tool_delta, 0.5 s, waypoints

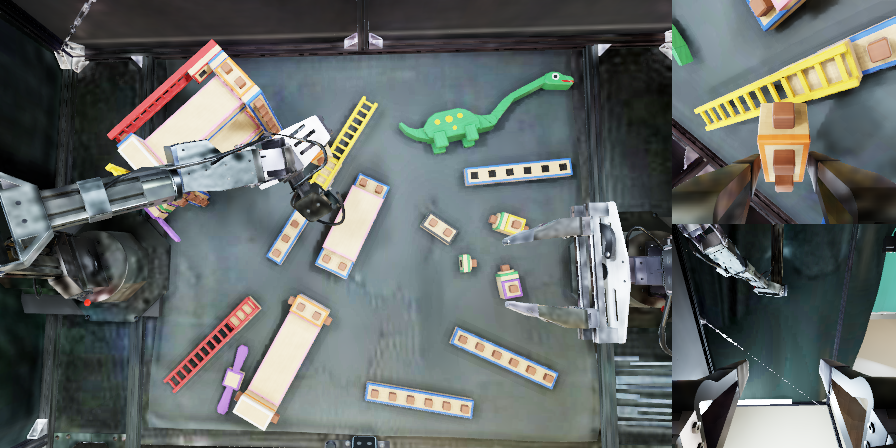R 167 501 -2, -98 -20 -1, 1 0 -100, 60. L -88 775 225, 28 89 37, -78 43 -45, 31. Camera 862, -6 99 10, 100 6 0

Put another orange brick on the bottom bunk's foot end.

R500500501500500500501 L506486500498507452469
